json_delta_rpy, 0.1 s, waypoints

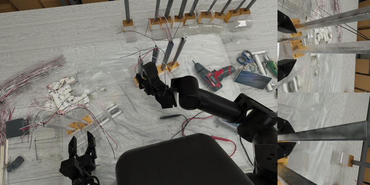R 454 -18 113, 69 29 -67, 38 -93 -1, 15. L 185 288 138, 82 20 -53, 21 -98 -4, 58. Camera 153 32 838, 27 -4 -96, -14 -99 0

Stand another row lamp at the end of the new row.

{"right": {"position": {"x": -1.0, "y": -1.2, "z": -3.0}, "rotation": {"roll": -0.3, "pitch": 0.2, "yaw": 0.0}, "grip": 0.36}, "left": {"position": {"x": -1.7, "y": -16.3, "z": -8.3}, "rotation": {"roll": -2.2, "pitch": 0.4, "yaw": 4.0}}}
